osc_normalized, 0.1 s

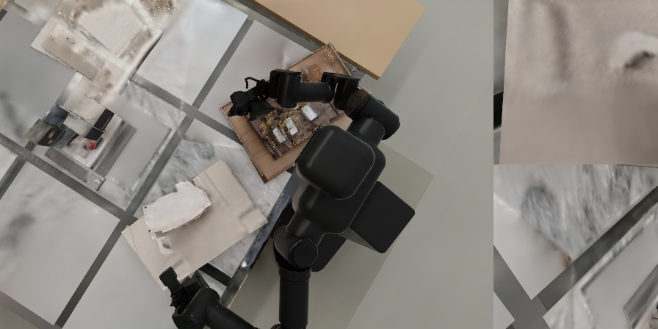R 437 -78 189, 42 58 -70, 84 -54 6, 0. L 206 592 177, 21 -5 -98, -38 -92 -3, 0. Camera 203 180 1386, 5 -9 -99, -84 -54 1

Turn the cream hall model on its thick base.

[0.007, 0.034, -0.011, -0.004, 0.001, 0.016, 1.00, -0.005, 0.035, -0.014, 0.004, 0.025, -0.005, 1.00]
